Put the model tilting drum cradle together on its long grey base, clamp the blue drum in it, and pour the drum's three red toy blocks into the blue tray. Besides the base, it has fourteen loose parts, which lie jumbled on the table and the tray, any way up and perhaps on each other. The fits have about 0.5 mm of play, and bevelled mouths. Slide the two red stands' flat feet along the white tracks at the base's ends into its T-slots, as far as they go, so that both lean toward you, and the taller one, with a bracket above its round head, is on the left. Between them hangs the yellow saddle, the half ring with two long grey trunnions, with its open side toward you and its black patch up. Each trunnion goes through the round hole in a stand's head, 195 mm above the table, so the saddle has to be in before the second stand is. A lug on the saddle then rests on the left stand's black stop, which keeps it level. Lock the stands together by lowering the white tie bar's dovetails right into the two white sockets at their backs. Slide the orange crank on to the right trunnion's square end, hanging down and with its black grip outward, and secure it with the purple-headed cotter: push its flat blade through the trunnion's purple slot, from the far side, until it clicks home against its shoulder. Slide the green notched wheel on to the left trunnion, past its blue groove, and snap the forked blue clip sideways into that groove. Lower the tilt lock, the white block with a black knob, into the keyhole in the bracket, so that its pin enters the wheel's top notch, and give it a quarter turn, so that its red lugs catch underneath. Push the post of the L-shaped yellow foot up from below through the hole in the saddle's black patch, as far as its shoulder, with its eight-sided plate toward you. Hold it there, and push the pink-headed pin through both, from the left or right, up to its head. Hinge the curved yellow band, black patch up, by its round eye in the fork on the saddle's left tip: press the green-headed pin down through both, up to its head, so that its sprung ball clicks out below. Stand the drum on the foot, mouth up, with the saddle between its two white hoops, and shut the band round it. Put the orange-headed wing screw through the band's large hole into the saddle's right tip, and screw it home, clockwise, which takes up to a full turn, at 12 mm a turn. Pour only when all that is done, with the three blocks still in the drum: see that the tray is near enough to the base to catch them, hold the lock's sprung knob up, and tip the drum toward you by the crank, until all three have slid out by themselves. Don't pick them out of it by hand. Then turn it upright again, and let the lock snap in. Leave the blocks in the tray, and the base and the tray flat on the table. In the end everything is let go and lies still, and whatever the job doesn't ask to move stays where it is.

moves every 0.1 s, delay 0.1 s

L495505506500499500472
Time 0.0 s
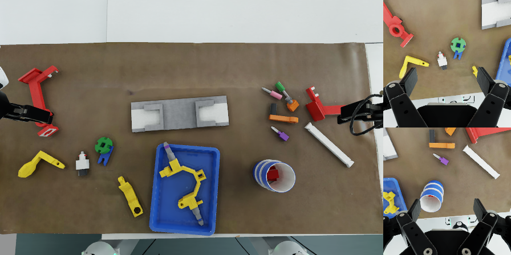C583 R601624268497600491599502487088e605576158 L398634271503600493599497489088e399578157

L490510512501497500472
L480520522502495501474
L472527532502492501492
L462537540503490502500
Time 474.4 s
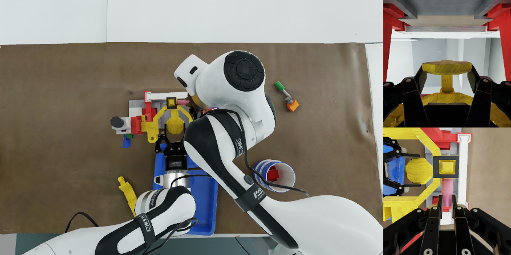C583 R499660290472596508494490599018e581593183 L486681276494523597400500494064e410586174

R468500492499498505490 L502501500
R500500500500500500490 L502501500
L502501500
L502501500
hold
R499500500500500500514 L502501500499500499514
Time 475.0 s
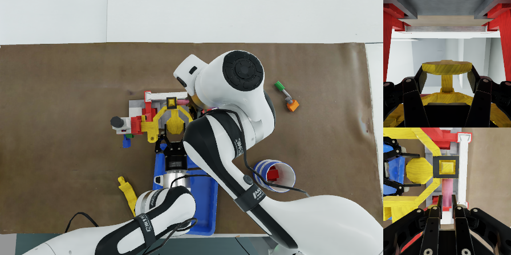C583 R499660290473596508494490599018e581593183 L486681276494523597400500494064e410586174

R499500500500500500514 L502501500499500499514
R499500500500500500514 L502501500499500499514
R500500500500500500507 L502503498499501499508
L500511492497501500500
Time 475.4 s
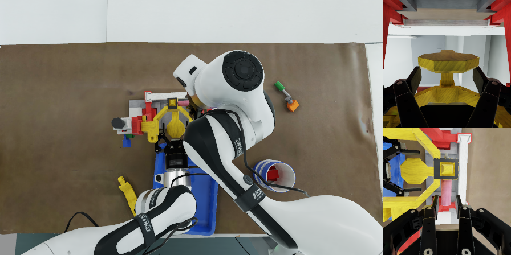C583 R499660290473596508494490599031e581593183 L486678278494520598400501494078e410586174

L499515490496501501500
L499515490496501501500
L499512492497501500500
L498508495
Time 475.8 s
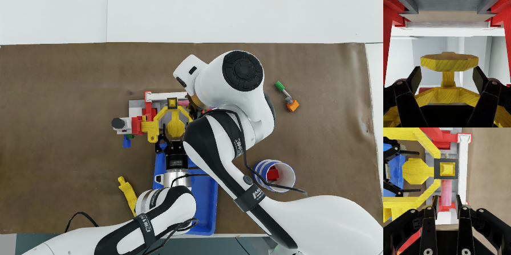C583 R499660290473596508494490599031e581593183 L487680277495522597400500495078e410586174

L498504498
hold
hold
hold
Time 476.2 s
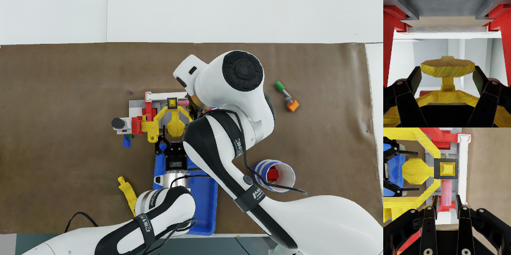C583 R499660290473596508494490599031e581593183 L486681276495523597400499495078e410586174

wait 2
R503495499 L501498494
R506490499 L501497489
R509484498 L500495484
R513480497 L499493480
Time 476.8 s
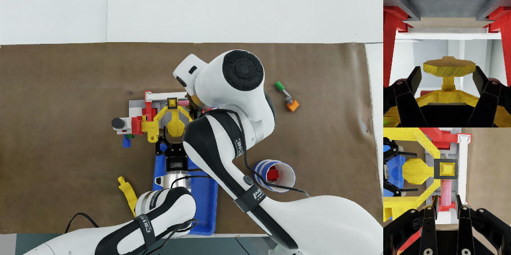C583 R499659290473596508494490599031e581593183 L487682275495524597400500495078e410585173

R522476494499503500500 L497491479
R530472490499505499500 L496489478
R544475483498511498500 L495488478
R554480476497516497500 L494488478
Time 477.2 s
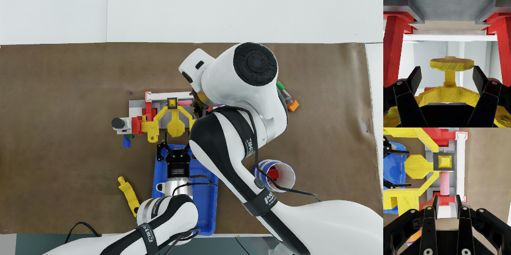C583 R504653291474596509497490599031e583591181 L488681269495525597400501495078e411584170

R564487468496520496500 L493487473501499501500
R571492462495523496500 L492487469500499501500
R579494456495526495500 L485488461493497498500
R586494453495529495500 L477490456486496497500
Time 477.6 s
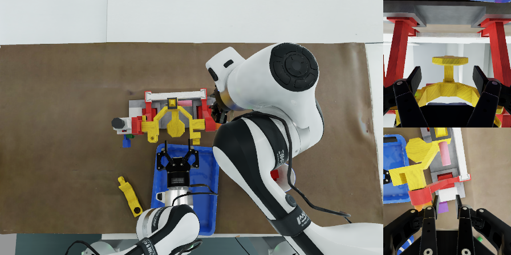C583 R519648286479597510518494598031e589584173 L488682261495530595400501494078e413581160

R590494450495531496500 L464490453478494494500
R591494449495532496500 L455486454476493495500
R566497459496522498500 L463479468485495496500
R564498459497522498500 L466481470485496495500
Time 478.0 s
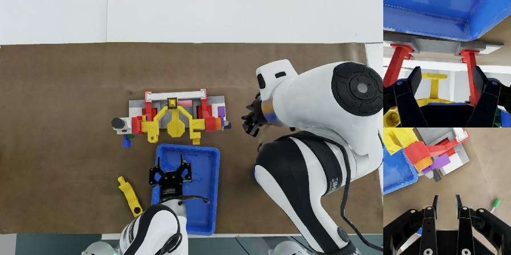C583 R544644277487599509547498588031e597577159 L480685247491557581401506485078e418577134

R542502470498515499500 L476490473486497496500
R552501467497520498500 L470501463475496494500
R564499463496524498500 L464507454467495491500
R578496458496529498500 L458511445460495489500e429497488
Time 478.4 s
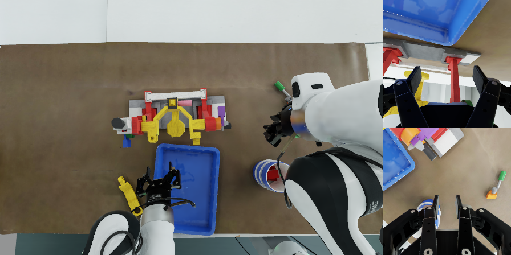C583 R559643270492599508564499576031e602575150 L472683239490572568403509477078e413578119

R585494454496531499500 L452512438455494488500e424500491
R586493452497532499500 L452512432454494487500e428503493
R579494453497531499500 L458511433457496488500
R572496455498529499500 L463509438461497489500
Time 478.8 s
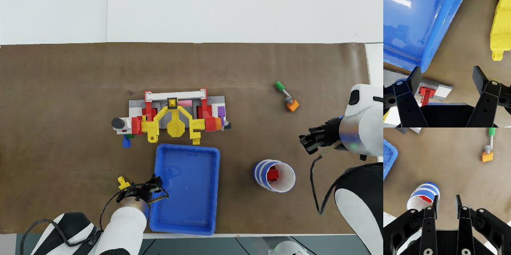C583 R584640261497600504586500551031e606573140 L457686224496596529408508461078e396577118

R561498461498525500500 L470508445466498490500
R553500465498522500500 L474508452469499490500
R543502470498518500500 L481511459475500492500
R536502474499515500500 L486513464479501493500
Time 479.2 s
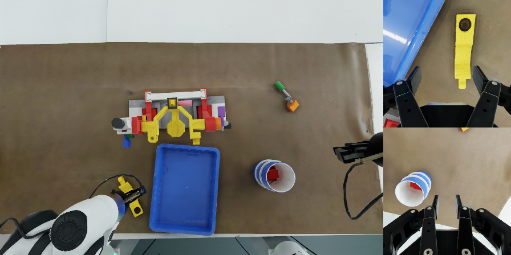C583 R603637252500600502597500526031e609573131 L447689210506600495412503452078e386578117

R527503478500511501500 L494515471485502495500
R522503480500509501500 L498518476489503496500
R517504482500506501500e496502483 L502517482492504497500
R513504484500505501500e496502484 L503516486494504498500
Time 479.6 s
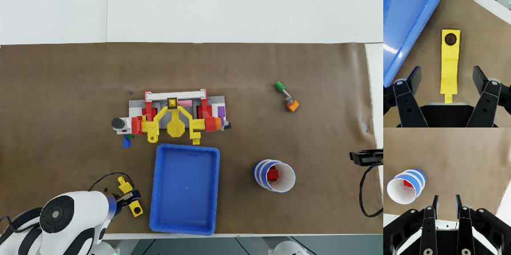C583 R612636248500600500599500513031e609574129 L443693203511598482414501450078e385578118

R509504485500503501500 L504514490495504498500
R506504486501503501500 L504512492496504498500
R502504488 L504510494497504498500
R500504488 L504508495497504498500
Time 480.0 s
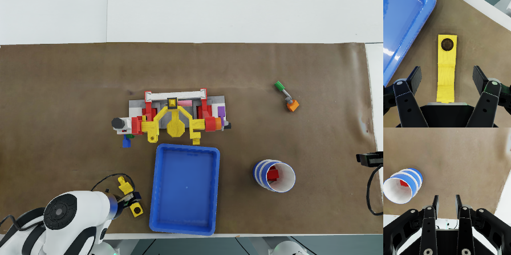C583 R616636247501600499600499509031e609574128 L443695201511597480414499449078e385578119

R499504489 L504507496498504498500
R498504489 L504506496498504498500
R498504489 L504506496498504498500
R498504489 L504506496498504498500
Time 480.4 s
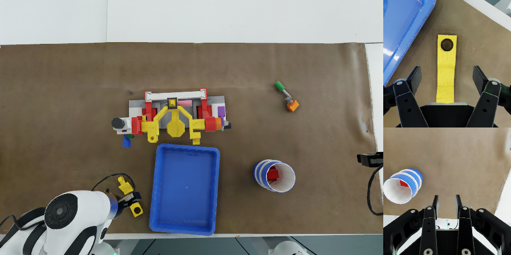C583 R616636247501600499600499508031e609574127 L443696201511597479414499450078e385578120

R498504491 L504505497498504498500
R499503494 L503504498499503499500
R499502498 L501502500
R499501502
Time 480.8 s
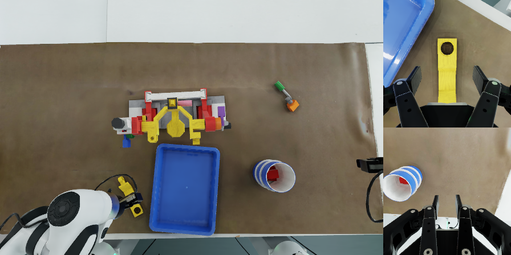C583 R616637243501600500600499508031e609574125 L444697200512597477412500453078e385577122

R498501504
R498501505 L500498501
R498500504 L500498501
R498500503 L500498501
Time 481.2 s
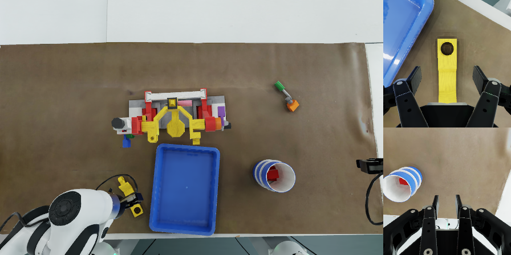C583 R616637243501600501600499508031e609574123 L444698200512597477412500453078e385577122

R498500503 L500498501
R499500503 L500498501
R500500503
R500500503
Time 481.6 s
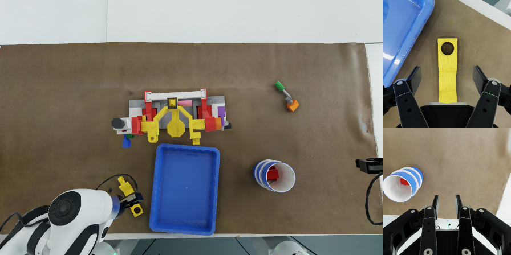C583 R615637243500600501600500508031e609574123 L444698200512597477412500453078e385577122

R501500503
R501500503
R501500503
R501500503
R500500502
R500499502
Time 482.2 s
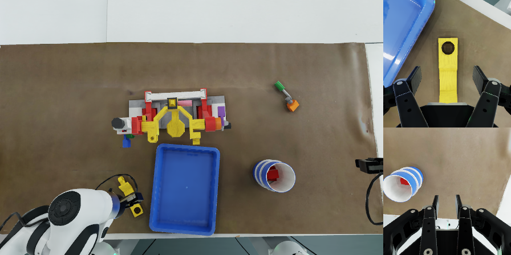C583 R616638244500600501600500509031e608574124 L444697200512597477412500453078e385577122

R500499502
R500498501
hold
hold
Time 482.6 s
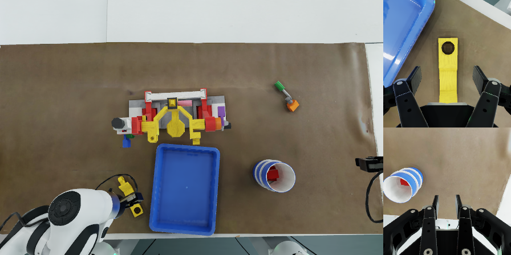C583 R616637244500600501600500509031e608574124 L444697200512597477412500453078e385577122

hold
R500500498
R500500498
R500500498 L500503498499499500484
R500500498 L500506497499499500484
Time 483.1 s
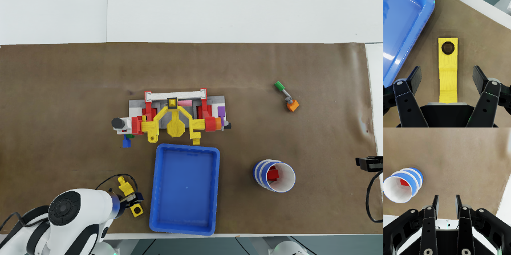C583 R616637245500600501600500509031e608574125 L444697200512597477412500453077e385577122

R500500498 L500510496499499500486
R500500498 L500513495
R500500498 L500516495
L501518497
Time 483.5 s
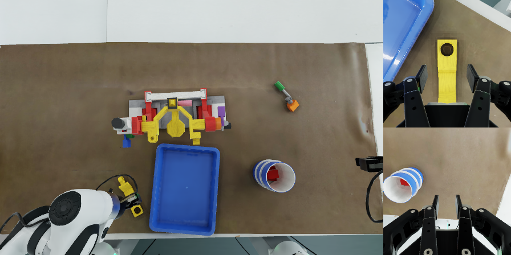C583 R616637244500600501600500509031e608574125 L444698199512596477412500453062e385577122

L502519498
L503520499
L504520498
L504520498
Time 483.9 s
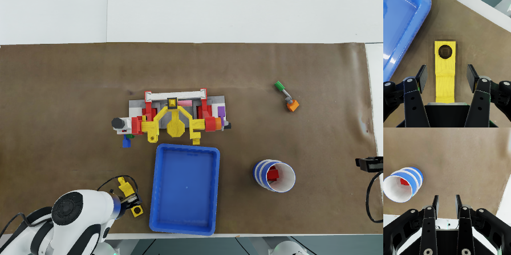C583 R616637244500600501600500509031e608574125 L444701198512596476412499452062e386577123

L505520498
L506520498
L506518498
L505517498
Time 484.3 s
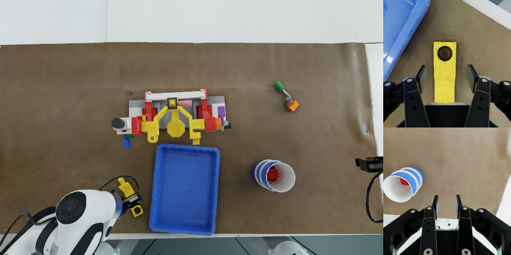C583 R616637244500600501600500509031e608574125 L444705198512596476413499451062e387577125

L505515498
L504513499
L504511499
L504510499
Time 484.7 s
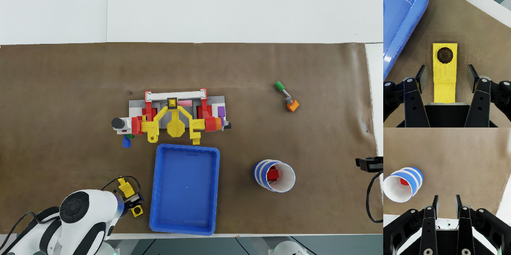C583 R616637244500600501600500509031e608574125 L444707197512596476413499451062e388576126

L504509499
L504509500
L503508499
L502505500
